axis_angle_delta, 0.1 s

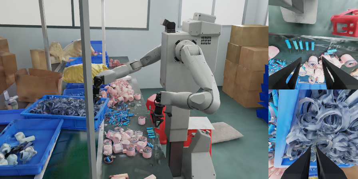R 688 -143 153, 19 -10 -98, 96 24 16, 14. L 225 215 113, 16 0 -99, -6 100 -1, 59. Camera 546 1735 947, -10 -93 -34, -99 11 0

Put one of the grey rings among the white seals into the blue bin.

right position: 0.0 0.0 0.0; rotation: 0.65 -0.42 0.64 0.2; gripper: 1.6
left position: 0.0 0.0 0.0; gripper: 6.0
